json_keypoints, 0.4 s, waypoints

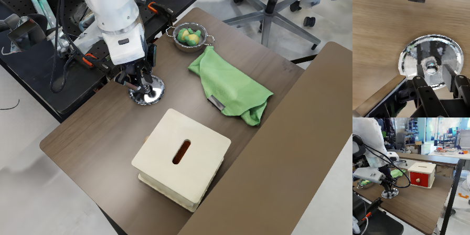R 454 -78 27, 16 4 -99, -20 98 1, 32. Camera 785 -318 629, -30 33 -89, 73 68 0
{"arm": {"points": [434.3, -83.7, 145.0, 459.1, -103.9, 26.4, 448.7, -52.7, 27.0]}}

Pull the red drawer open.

{"arm": {"points": [461.3, -157.2, 222.2, 499.7, -181.3, 106.7, 487.2, -120.0, 106.7]}}
